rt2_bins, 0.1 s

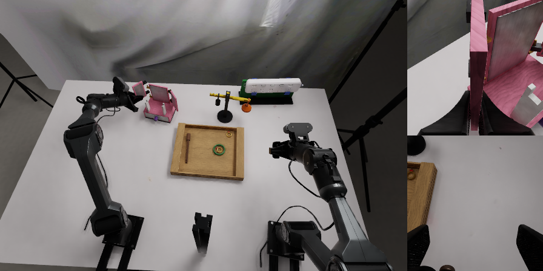R 269 -280 215, 59 5 -81, 6 -100 -1, 85. L 560 322 103, 60 -63 -50, -72 -69 0, 6. Camera -119 -6 930, 51 2 -86, 5 -100 0

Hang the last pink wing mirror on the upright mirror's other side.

0 128 128 128 128 128 128 39 128 128 128 128 128 128 255
